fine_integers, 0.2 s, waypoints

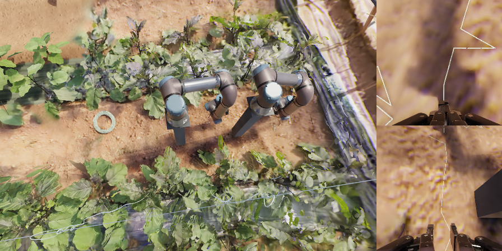R -190 207 254, 10 37 -92, 99 -1 11, 27. L -166 715 111, 3 -21 -98, -93 -37 6, 1. Camera 475 -292 2102, -30 4 -95, 14 99 0
-18966,20732,25418,-20476,-20620,-5071,2653,-16626,71520,11054,24649,-16585,2135,84

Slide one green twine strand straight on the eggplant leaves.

-18911,20690,25444,-20502,-20566,-5026,2677,-22400,73041,13183,26214,-16686,627,26
